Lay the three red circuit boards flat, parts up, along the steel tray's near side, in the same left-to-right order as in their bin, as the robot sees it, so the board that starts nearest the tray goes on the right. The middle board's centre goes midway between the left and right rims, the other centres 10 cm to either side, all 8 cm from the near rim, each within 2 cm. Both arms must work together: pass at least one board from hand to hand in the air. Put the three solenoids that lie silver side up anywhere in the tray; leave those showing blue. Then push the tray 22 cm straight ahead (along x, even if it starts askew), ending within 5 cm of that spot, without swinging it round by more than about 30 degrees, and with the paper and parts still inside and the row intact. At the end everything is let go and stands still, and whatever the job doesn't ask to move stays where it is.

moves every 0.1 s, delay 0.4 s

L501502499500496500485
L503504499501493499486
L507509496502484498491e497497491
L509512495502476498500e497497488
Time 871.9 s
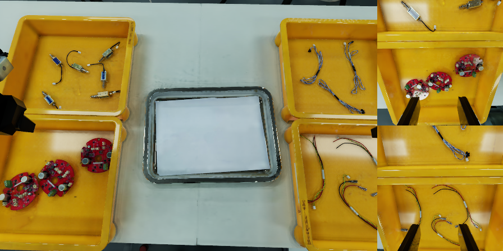C573 R603613278497600505600504497049e601568213 L415604281499600499600501497045e393558222

L510516491501471497500
L512519492502467495500
L514520491502465494500e510509480
L514519492501465494500e507505481
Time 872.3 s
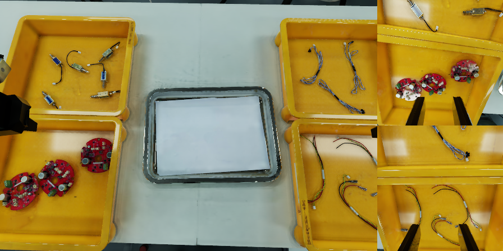C573 R603613278497600505600504497049e601568213 L418607280501600501598499520034e394559219

L513519490500466495500
L514519491500465494500
L515519491500465492500e518511479
L514519492500465492500e517508479
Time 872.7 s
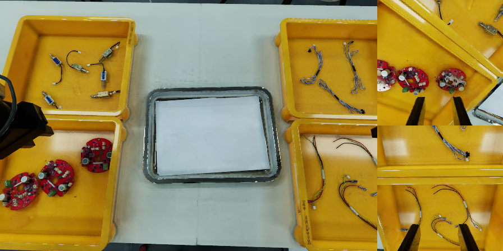C573 R603613278497600505600504497049e601568213 L423616276507600507570490571034e399563211

L513520490498466492500
L515519490498466491500
L512517492498469492500
L510515493498473493500
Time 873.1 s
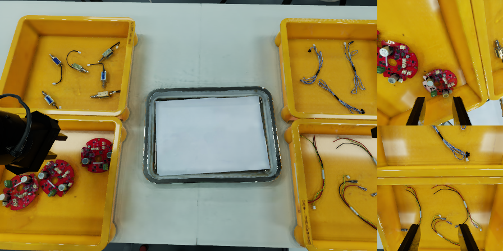C573 R603613278497600505600504497049e601568213 L428623274512599511530486594034e406568204

L506510496499482495500
L504507497499489497500
L501503499499495499500
Le497498499
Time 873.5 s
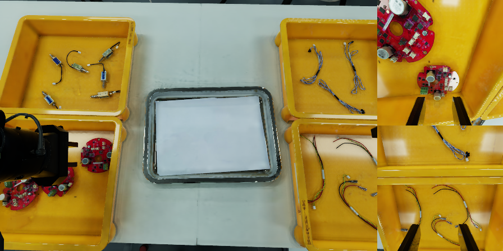C573 R603613278497600505600504497049e601568213 L433630271517597515484488598034e416572197

Le495498499
hold
hold
hold
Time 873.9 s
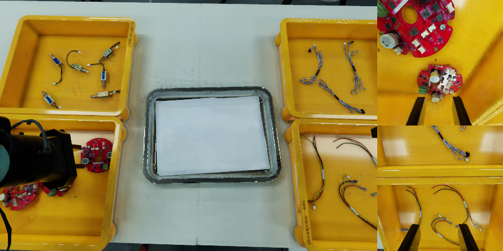C573 R603613278497600505600504497049e601568213 L434631270518597516474489596034e420573195

R494500501500503501484 L500508499
R487500502500505501484 L500515499
R470499505500510503490e499501504 L500522498
R457499506499515504500e502499507 L500526499
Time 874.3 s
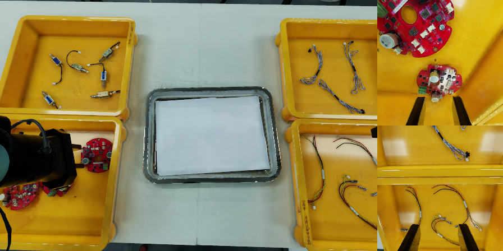C573 R602613278496600505600504496045e601568214 L434632270518597516475489596034e420573195

R446498508499519504500 L500522499
R439498509499522505500 L501515500
R434498509499522507500e493504522 L501507501501500500466
R435498509498522506500e491504525 L501502501501500500466
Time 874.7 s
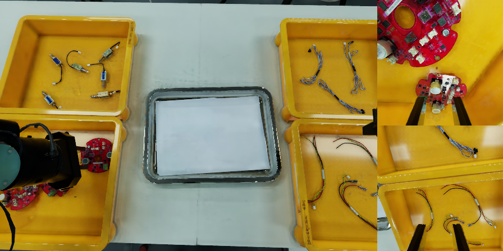C573 R592613279494600505598507480033e599569216 L434640270518597516475489596034e421574194

R435497510497521506500 L501500500500500500479e494498501
R434497510497521506500 L501500500500500500485e493497501
R434498510497522506500e475507530 L500500500500501500485
R435498509496522506500 L500500500500501500485
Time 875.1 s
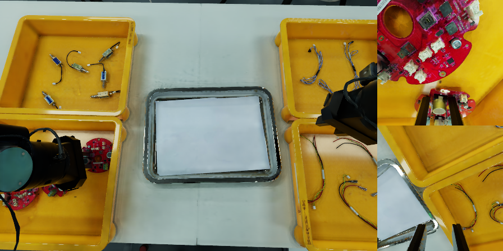C573 R566612283487599506583514446033e595571224 L434644270518597516474489596015e421574195

R434498509496522506500 L500495500
R433498509495523506500 L500490500
R441498508496520506500e465503520 L499480501
R449498507496516505500e471500517 L499473501
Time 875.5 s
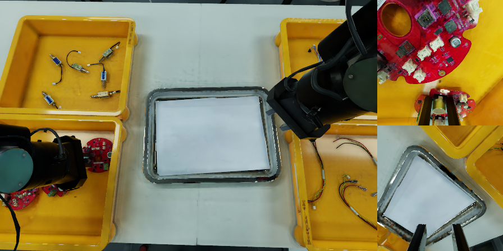C573 R539611287481598506558516420033e585574235 L434644270519597516475489596015e420573195

R466499505497511503500 L499477501
R478498503499506502500 L499484501
R491499501e500497507 L499492500
R496500500e505496506 L499497501
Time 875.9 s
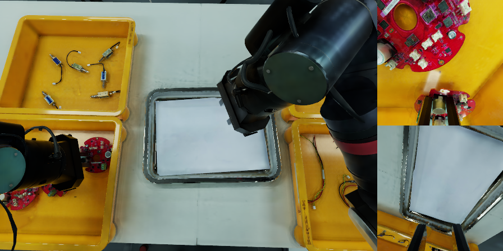C573 R515611291475597506529514405033e572577243 L434636269519597516475489596015e419573194

hold
hold
hold
hold
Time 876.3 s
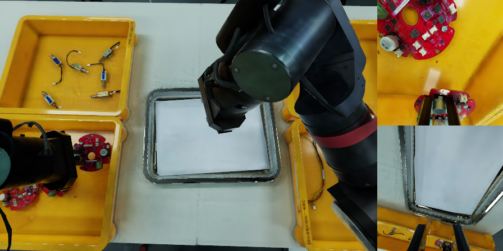C573 R509610292473596507524513404033e567576246 L434633269519597516475489596015e418572194

hold
hold
hold
L501494500
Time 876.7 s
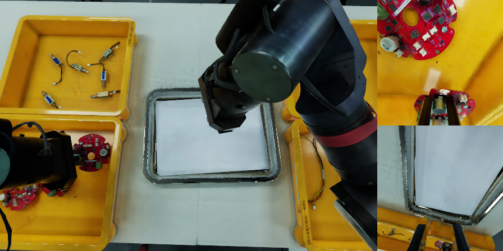C573 R509611292473596507524513404033e568576246 L434633269518597516475489596015e417572194

L501487500
L508474503
L516464506
L537471515
L554483520e506515538
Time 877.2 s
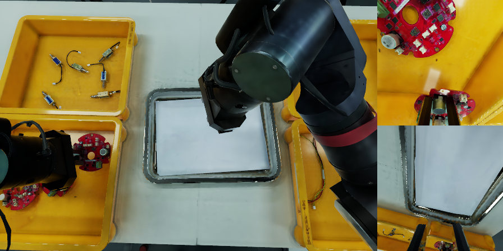C573 R509611292474596507524513404033e568576246 L434630269519597516475489596015e417572196

L565493522e512516544
L562499522
L564501521
L565501521
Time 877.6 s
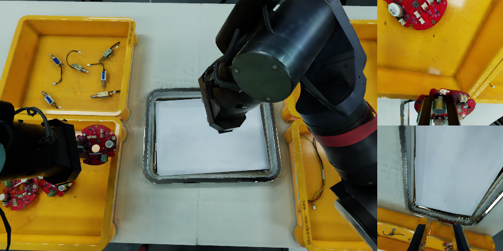C573 R509611292474596507524513404033e568576246 L448619274519597516473490596015e420576204

L558501518e522505542
L550500516e515500541
L531501512
L521500508
